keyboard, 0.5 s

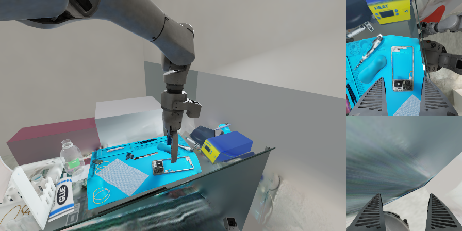R 254 865 391, -1 88 48, 100 1 0, 119. L -5 351 450, -5 100 -1, 19 0 -98, 98. Base. Camera 436, 0 40 91, 100 -1 0

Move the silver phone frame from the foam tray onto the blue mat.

L> a1 r1 w1 z2
